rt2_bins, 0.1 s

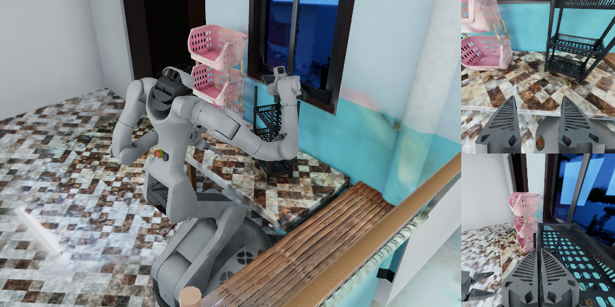R 468 34 566, 48 75 -46, 85 -53 1, 6. L 256 251 189, 71 0 -70, 0 -100 0, 119. Base. Camera -1030 -1167 1469, 59 58 -56, 70 -71 0

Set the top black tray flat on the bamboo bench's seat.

0 123 117 129 129 129 120 255 128 128 128 128 128 128 3 128 128 128
